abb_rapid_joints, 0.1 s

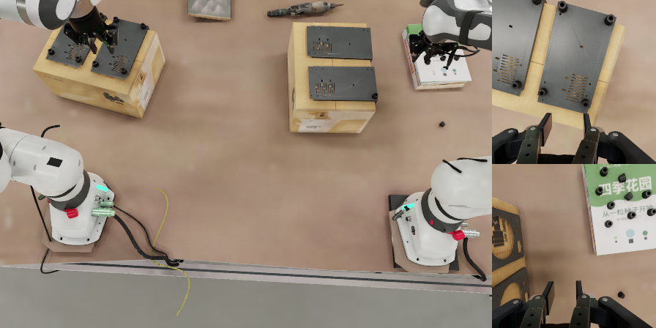R joints 3 -13 3 -146 2 133 7, 434 -476 206, 1 1 -100, -1 -100 -1, 32. L joints -13 -31 0 -152 -1 121 -14, 359 444 277, 0 -2 -100, 4 -100 2, 44. Camera -278 22 1205, 33 1 -94, 5 -100 1
T_ROB_R: MoveAbsJ [2.9,-13.1,3.1,-145.6,2.2,133.1,6.7], vmax, fine, tool0;
T_ROB_R: g_MoveTo 31.9;
T_ROB_L: MoveAbsJ [-13.2,-30.8,-0.2,-151.5,-0.8,120.8,-14.0], vmax, fine, tool0;
T_ROB_L: g_MoveTo 44.4;

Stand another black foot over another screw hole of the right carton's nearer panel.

T_ROB_R: MoveAbsJ [0.8,-3.9,0.6,-140.2,0.4,135.9,1.4], vmax, fine, tool0;
T_ROB_R: g_MoveTo 32.7;
T_ROB_L: MoveAbsJ [-11.9,-30.9,1.6,-148.2,1.1,116.8,-10.8], vmax, fine, tool0;
T_ROB_L: g_MoveTo 43.7;
